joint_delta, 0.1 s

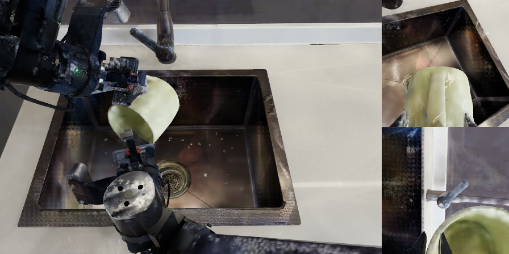R joints 57 110 60 38 43 -84, 374 52 324, 96 23 -17, 17 3 99, 11. L joints -30 102 107 -52 10 -11, 405 49 419, 48 -48 -74, -43 -86 27, 47. Camera 74 -37 756, 60 -2 -80, -3 -100 0

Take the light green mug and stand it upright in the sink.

R500500500500500500489 L496511496516497499499
